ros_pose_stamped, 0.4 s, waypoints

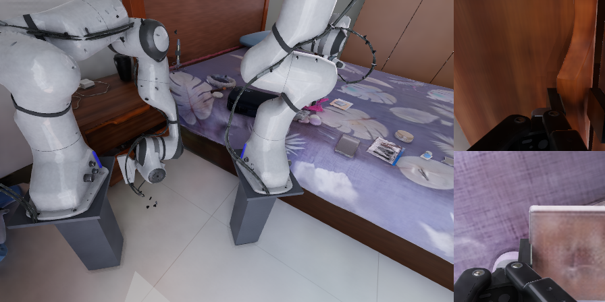R 273 -611 482, -3 4 -100, 89 46 -1, 68. L 362 198 151, 87 36 -35, 32 13 94, 26. Camera -524 7 895, 73 -24 -64, -22 -97 12
right_pose: {position: {x: 0.2728, y: -0.6108, z: 0.4823}, orientation: {x: -0.518, y: -0.855, z: -0.009, w: 0.022}}
right_gripper: {position: 0.0679}
left_pose: {position: {x: 0.3617, y: 0.1975, z: 0.1509}, orientation: {x: 0.456, y: 0.683, z: 0.475, w: 0.318}}
left_gripper: {position: 0.0262}

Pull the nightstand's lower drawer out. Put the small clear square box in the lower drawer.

right_pose: {position: {x: 0.3130, y: -0.5827, z: 0.5255}, orientation: {x: -0.507, y: -0.861, z: -0.012, w: 0.028}}
right_gripper: {position: 0.0285}
left_pose: {position: {x: 0.3265, y: 0.1615, z: 0.1479}, orientation: {x: 0.463, y: 0.677, z: 0.475, w: 0.320}}
left_gripper: {position: 0.0004}
